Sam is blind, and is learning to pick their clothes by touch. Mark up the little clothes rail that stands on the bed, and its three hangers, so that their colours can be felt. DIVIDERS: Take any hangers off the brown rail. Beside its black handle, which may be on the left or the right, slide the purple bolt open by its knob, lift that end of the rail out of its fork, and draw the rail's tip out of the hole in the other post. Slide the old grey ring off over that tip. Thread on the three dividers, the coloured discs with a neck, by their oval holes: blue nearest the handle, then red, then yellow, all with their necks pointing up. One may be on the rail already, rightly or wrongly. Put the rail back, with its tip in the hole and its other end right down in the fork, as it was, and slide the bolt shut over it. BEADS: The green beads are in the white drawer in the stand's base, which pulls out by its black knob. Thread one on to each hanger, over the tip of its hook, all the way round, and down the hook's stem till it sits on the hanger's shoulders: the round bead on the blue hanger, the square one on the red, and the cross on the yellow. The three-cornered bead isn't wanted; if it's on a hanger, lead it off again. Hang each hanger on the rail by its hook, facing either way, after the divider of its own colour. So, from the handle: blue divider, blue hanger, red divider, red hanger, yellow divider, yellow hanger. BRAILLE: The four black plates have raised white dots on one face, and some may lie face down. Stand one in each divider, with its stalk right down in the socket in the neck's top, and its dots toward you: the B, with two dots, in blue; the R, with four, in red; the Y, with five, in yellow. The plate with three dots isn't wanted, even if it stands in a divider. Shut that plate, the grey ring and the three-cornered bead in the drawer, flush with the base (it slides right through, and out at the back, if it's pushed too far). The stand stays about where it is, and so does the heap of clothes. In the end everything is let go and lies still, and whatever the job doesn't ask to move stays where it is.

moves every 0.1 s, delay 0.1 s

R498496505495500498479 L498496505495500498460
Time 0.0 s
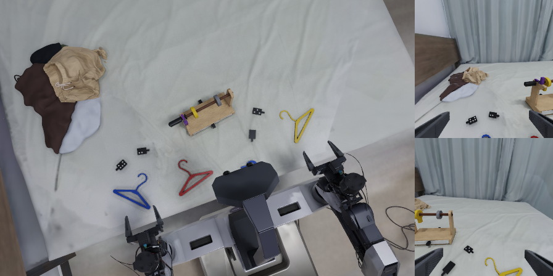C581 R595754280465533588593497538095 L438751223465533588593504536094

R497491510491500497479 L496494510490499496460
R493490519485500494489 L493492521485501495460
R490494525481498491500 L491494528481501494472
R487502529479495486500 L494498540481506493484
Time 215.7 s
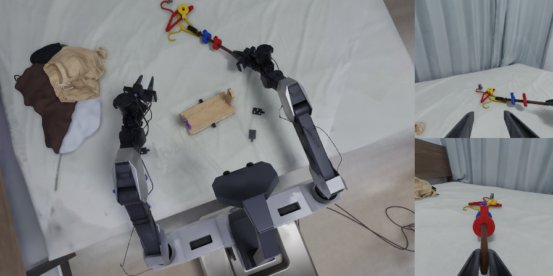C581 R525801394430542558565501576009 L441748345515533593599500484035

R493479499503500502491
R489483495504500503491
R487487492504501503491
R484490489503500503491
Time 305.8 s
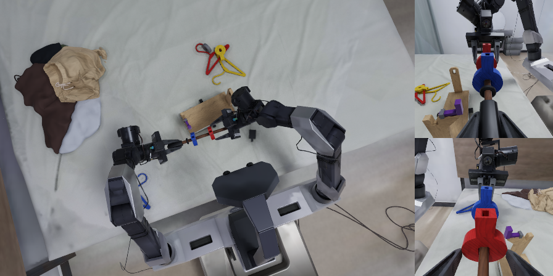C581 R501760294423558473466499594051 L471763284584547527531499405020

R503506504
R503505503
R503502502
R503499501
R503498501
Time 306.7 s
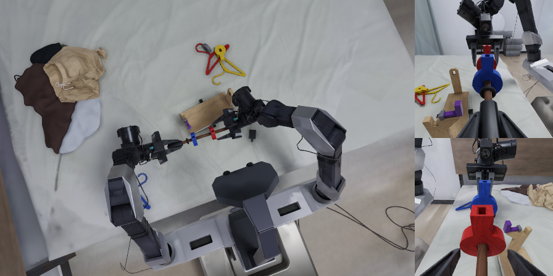C581 R503762295425561475468500595060 L471762284585545527530499405020

R497495495 L499504501
R497495496 L499504501
R498496498 L500503501
R499498498 L500502500
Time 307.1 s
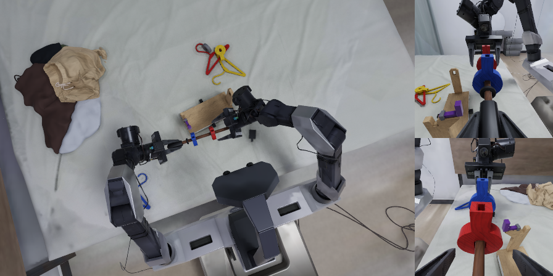C581 R503761296425561475468500595067 L471762284585546527531499405020

R499492498
R499485498
R492478497501500498500
R486474496502501496500
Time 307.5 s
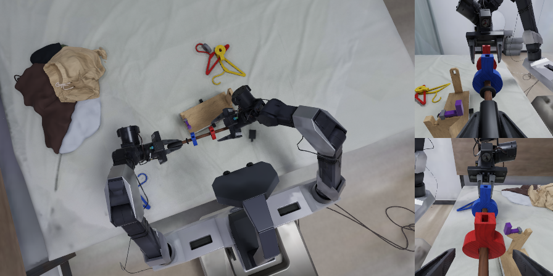C581 R503758295426561474467501595067 L471762284584546527531499405020

R480475493502500496500
R477479491502499496500
R474486490501499495500
R472490489501499494500
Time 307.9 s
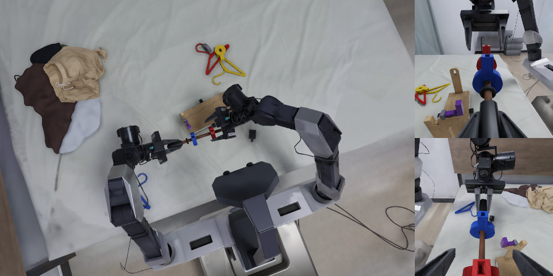C581 R495748293429566477469499595067 L471762284584546527531499405020

R475498490501499496500
R479505491500499497500
R489508494
R495505497
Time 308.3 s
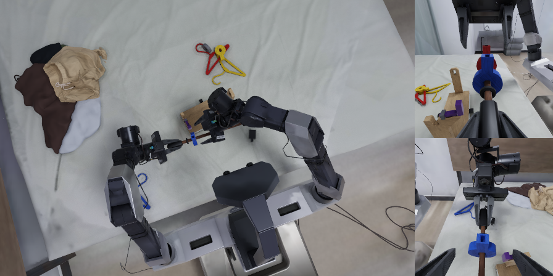C581 R487746290432570477468500595067 L471762284584546527531499405020

R499503500
R500501501
hold
hold
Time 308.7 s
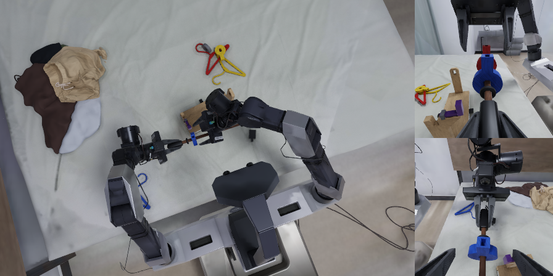C581 R486747290433570477468500595067 L471762284584546527531499405020

hold
R497505499500500499472
R493508498501500499472
R490512495501500498484
R488514493
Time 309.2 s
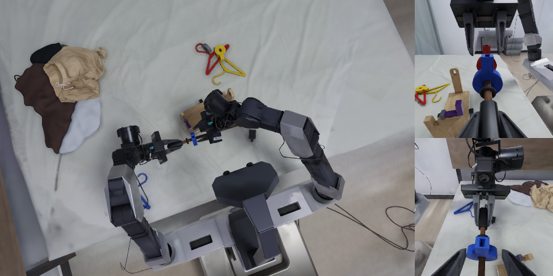C581 R485749289434572478468500595041 L471762284584546527531499405020

R489511494
R492509496
R496504498
hold
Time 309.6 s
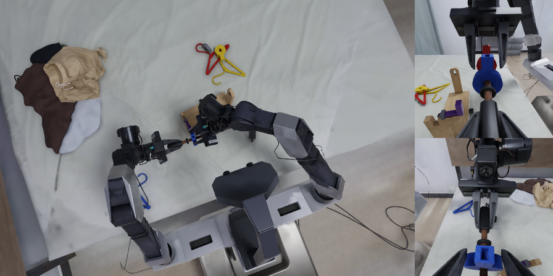C581 R482753288435572478468500595040 L471762284584546527531499405020

R499499500500500500460
R499499500500500500460
R499499499500500500475
R500499499500500500483
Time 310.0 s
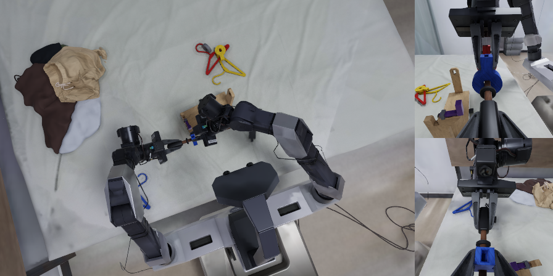C581 R481753288435572478468500595018 L471762284584546527531499405020

R500499499500500500483
R500499500500500500483
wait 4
R503500501
R505499503
